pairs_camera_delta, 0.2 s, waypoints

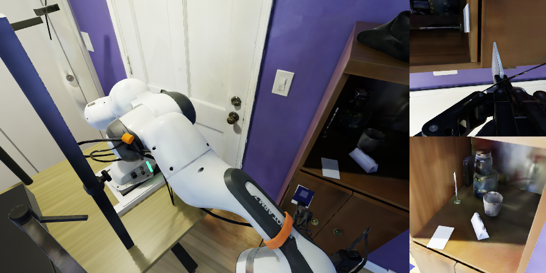R 290 209 607, 44 -47 76, -8 83 55, 3. Camera 811, 0 -74 -67

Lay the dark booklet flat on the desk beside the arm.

position x=-78 y=+25 z=+83 rotation rx=-11.6 ry=-10.2 rz=-6.5 grip=-3
